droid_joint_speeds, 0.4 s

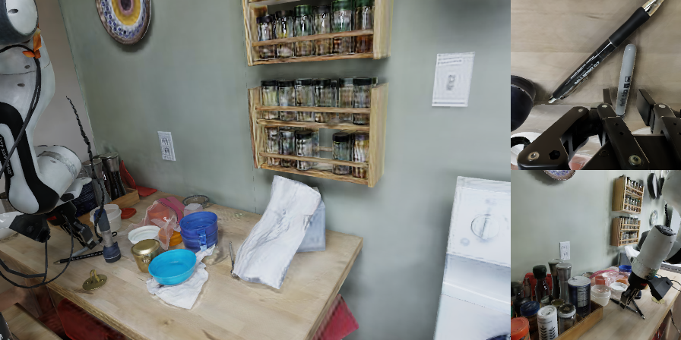R joints -6 16 40 -148 -88 159 115, 350 278 20, 34 0 -94, -1 100 0, 33. Camera -57 -631 517, 77 54 -34, 55 -83 -8

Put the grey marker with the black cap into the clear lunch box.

[0.03, -0.01, -0.03, 0.00, 0.01, 0.01, 0.00, 0.63]
